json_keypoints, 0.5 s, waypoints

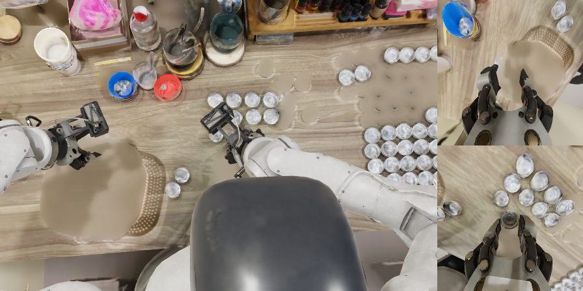R 352 -4 52, 34 28 -90, 64 -76 0, 37. L 338 324 102, 19 -41 -89, -91 -42 0, 42. Camera 139 39 1342, 16 0 -99, -1 -100 0
{"right": {"points": [311.2, -37.8, 159.5, 333.2, 17.8, 51.6, 370.2, -26.1, 51.8]}, "left": {"points": [315.2, 373.1, 208.8, 309.5, 310.8, 101.8, 365.9, 336.9, 101.6]}}

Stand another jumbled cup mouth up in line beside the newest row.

{"right": {"points": [316.0, -44.5, 153.3, 340.8, 9.9, 45.6, 375.1, -33.7, 45.8]}, "left": {"points": [315.3, 373.1, 208.8, 309.5, 310.7, 101.8, 365.9, 336.8, 101.6]}}
